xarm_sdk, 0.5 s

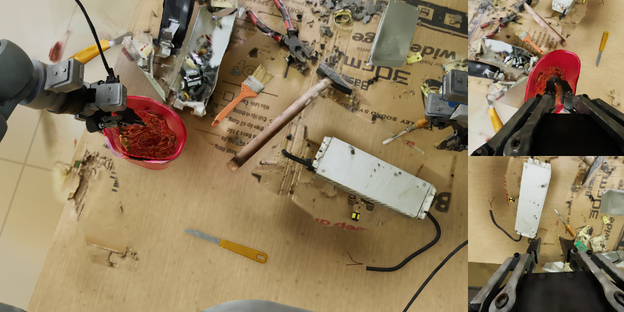R 504 -249 165, -1 8 -100, 100 9 -1, 39. L 409 310 146, 15 -55 -82, -97 -26 0, 8. Camera 104 49 1192, 26 6 -96, 23 -97 0
right.set_servo_cartesian([504.1, -249.0, 165.5, -179.6, -4.7, 95.0])
right.set_gripper_position(326)
left.set_servo_cartesian([408.9, 309.9, 145.6, -179.9, -34.9, -74.9])
left.set_gripper_position(64)

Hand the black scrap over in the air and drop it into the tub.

right.set_gripper_position(335)
left.set_servo_cartesian([409.6, 308.0, 116.5, -180.1, -35.1, -74.7])
left.set_gripper_position(0)
